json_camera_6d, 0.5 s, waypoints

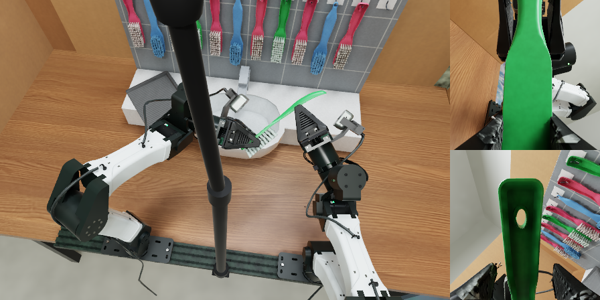R 169 -88 744, -46 -89 5, 22 -6 97, 43. L 72 -19 772, 94 32 -14, -20 13 -97, 34. Camera 981, 0 -51 -86
{"right": {"position": [0.169, -0.088, 0.744], "rotation": [0.860, -0.458, -0.227, 0.225, -0.060, 0.973], "gripper": 0.043}, "left": {"position": [0.072, -0.019, 0.772], "rotation": [0.295, -0.937, -0.189, -0.197, 0.134, -0.971], "gripper": 0.034}}

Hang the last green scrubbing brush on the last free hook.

{"right": {"position": [0.162, -0.092, 0.744], "rotation": [0.823, -0.522, -0.222, 0.201, -0.098, 0.975], "gripper": 0.043}, "left": {"position": [0.072, -0.019, 0.772], "rotation": [0.294, -0.937, -0.189, -0.196, 0.135, -0.971], "gripper": 0.030}}
